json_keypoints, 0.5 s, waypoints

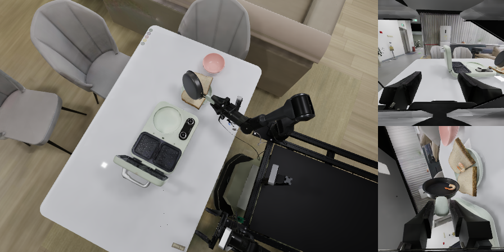R 374 -245 164, 94 -28 -20, -11 29 -95, 31. L 184 286 193, 100 -3 -3, -3 -100 -4, 83. Camera 301 187 1202, 12 -24 -96, -90 -44 0
{"right": {"points": [261.0, -211.2, 188.1, 376.5, -252.3, 188.4, 370.9, -237.5, 140.3]}, "left": {"points": [63.9, 290.1, 196.8, 182.0, 234.7, 191.2, 185.5, 337.8, 195.1]}}

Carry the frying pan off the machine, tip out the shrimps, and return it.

{"right": {"points": [257.0, -218.2, 184.8, 369.6, -258.0, 168.9, 367.8, -250.7, 150.4]}, "left": {"points": [63.9, 290.1, 196.8, 182.1, 234.6, 191.3, 185.5, 337.7, 195.1]}}
